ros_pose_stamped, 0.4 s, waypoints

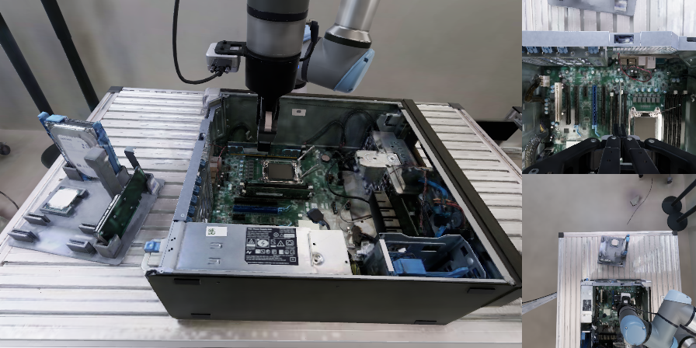R 387 -84 163, 0 0 -100, -100 4 0, 2. Camera 760 -116 476, -69 5 -72, 2 100 6
pose: {position: {x: 0.3867, y: -0.0844, z: 0.1634}, orientation: {x: 0.693, y: -0.721, z: 0.000, w: 0.001}}
gripper: {position: 0.0023}

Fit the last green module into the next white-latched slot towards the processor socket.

pose: {position: {x: 0.3783, y: -0.0475, z: 0.0714}, orientation: {x: 0.693, y: -0.721, z: -0.001, w: 0.001}}
gripper: {position: 0.0000}
